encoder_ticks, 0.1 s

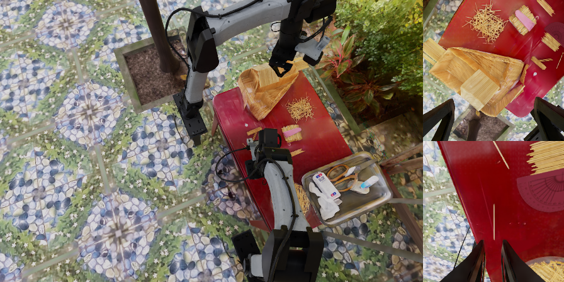R joints 63 105 72 -58 0 -16, 145 -20 54, -1 -1 -100, 98 -19 -1, 21. L joints -4 101 111 -90 10 45, 340 254 251, 15 -19 -97, -77 -64 1, 88. Camera -49 -45 876, 10 23 -97, 92 -39 0
2770,3247,2870,1391,2047,1868,21,1997,3199,3313,1022,2166,2557,88

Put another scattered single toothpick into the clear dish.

2771,3261,2834,1444,2050,1869,22,1997,3199,3313,1022,2166,2557,89
